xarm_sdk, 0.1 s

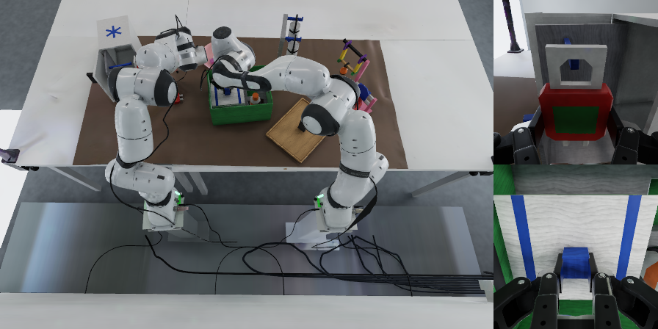R 475 110 123, 0 1 -100, 12 -99 -1, 27. L 589 548 124, -12 97 -20, 99 12 0, 66. Camera -310 20 1193, 36 -1 -93, 1 -100 1
right.set_servo_cartesian([475.1, 110.0, 122.5, -179.4, -0.2, 7.0])
right.set_gripper_position(259)
left.set_servo_cartesian([589.1, 548.2, 123.6, -179.6, -78.6, 96.7])
left.set_gripper_position(636)

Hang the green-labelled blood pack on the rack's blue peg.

right.set_servo_cartesian([473.0, 108.7, 116.5, -179.2, -0.6, 7.0])
right.set_gripper_position(2)
left.set_servo_cartesian([589.2, 556.2, 122.7, -178.4, -78.4, 95.3])
left.set_gripper_position(246)
